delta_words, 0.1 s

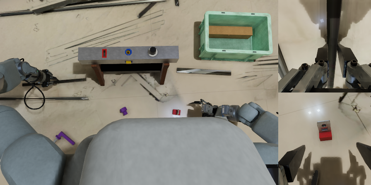R 263 1136 85, -72 69 9, 17 5 98, 82. L -452 1184 253, 26 96 3, -9 -1 100, 14. Camera 1196, 0 99 16, 100 0 0

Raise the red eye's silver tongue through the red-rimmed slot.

R left 5 up 1 near 6 tipaway 2 ccw 3 tipright 1 open 1 L left 2 near 2 tipaway 0 close 14
